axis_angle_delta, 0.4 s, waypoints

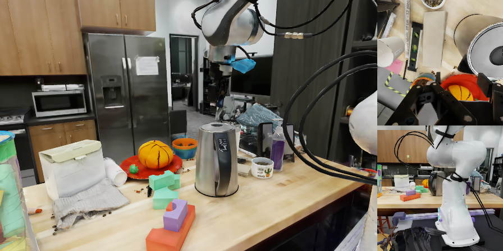R 521 -45 266, 14 -4 -99, -40 91 -9, 65. Camera -25 515 408, 76 -60 -26, -62 -78 -2

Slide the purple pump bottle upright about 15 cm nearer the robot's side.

position: -8.7 -14.9 0.2; rotation: 0.03 0.33 0.94 19.9; gripper: 6.3
